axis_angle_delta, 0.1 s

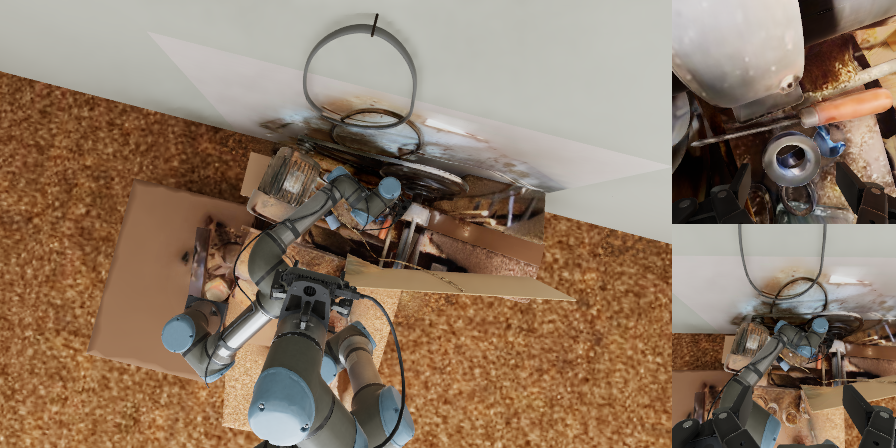R 379 -175 821, 49 -1 -87, 1 -100 2, 88. L 632 -367 50, -10 -13 -99, -92 38 5, 82. Camera 443 -186 1488, 4 0 -100, 24 -97 1

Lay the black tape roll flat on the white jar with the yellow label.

left position: -0.2 -0.3 -2.4; rotation: 0.85 0.53 0.07 0.4
